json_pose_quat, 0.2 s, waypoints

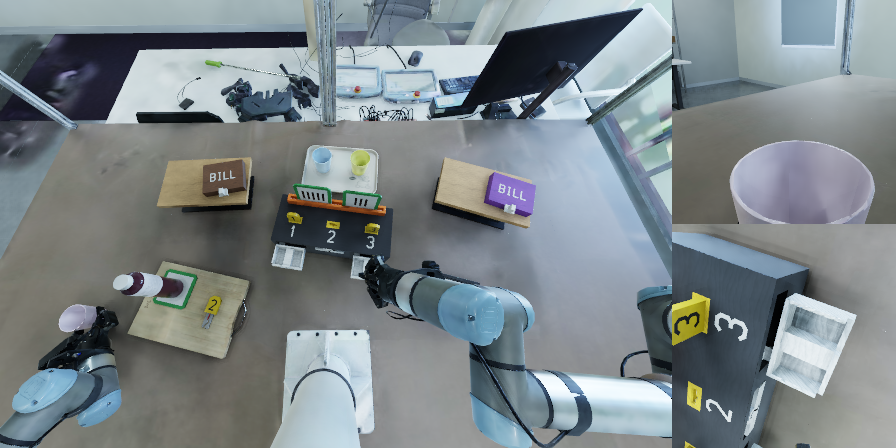R 273 -106 199, 31 40 -86, -93 -9 -37, 0. L 176 762 35, 68 67 -29, 70 -72 0, 67. Camera 192 -36 802, 35 0 -94, -1 -100 -1
{"right": {"position": [0.273, -0.106, 0.199], "rotation": [0.260, -0.738, 0.622, 0.012], "gripper": 0.000}, "left": {"position": [0.176, 0.762, 0.035], "rotation": [0.224, -0.745, -0.303, -0.551], "gripper": 0.067}}

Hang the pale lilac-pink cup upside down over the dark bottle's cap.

{"right": {"rotation": [0.258, -0.739, 0.622, 0.009]}, "left": {"position": [0.176, 0.757, 0.102], "rotation": [0.223, -0.745, -0.304, -0.550], "gripper": 0.028}}
